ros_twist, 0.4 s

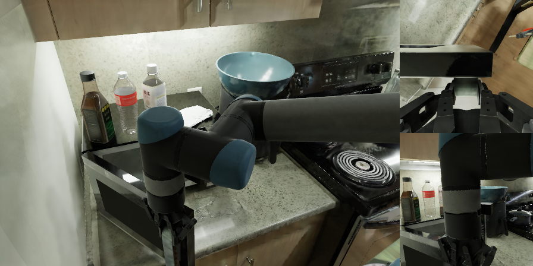R 337 399 241, 0 1 -100, -90 -43 0, 28. Camera -12 520 748, 73 -41 -55, -49 -87 0

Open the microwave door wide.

twist: {linear: {x: -0.019, y: 0.185, z: 0.000}, angular: {x: 0.00, y: 0.00, z: -0.54}}
gripper: {position: 0.000}
